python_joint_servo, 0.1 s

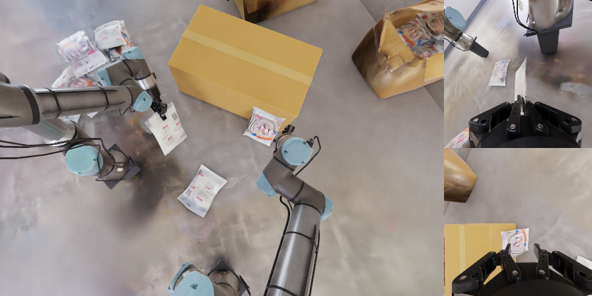R joints 100 -70 103 -143 -86 -100, 626 -114 342, 33 13 -93, -87 -34 -36, 60. L joints 90 -81 131 -122 -122 -6, 343 373 239, -26 -54 -80, -27 84 -47, 5. Camera 307 -76 1165, 14 14 -98, 70 -71 0
right.servo_j([1.753, -1.225, 1.789, -2.498, -1.502, -1.753])
right.gripper.move(0.060)
left.servo_j([1.576, -1.414, 2.290, -2.137, -2.135, -0.102])
left.gripper.move(0.005)

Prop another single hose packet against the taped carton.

left.servo_j([1.458, -1.662, 2.293, -2.070, -1.957, -0.469])
left.gripper.move(0.000)
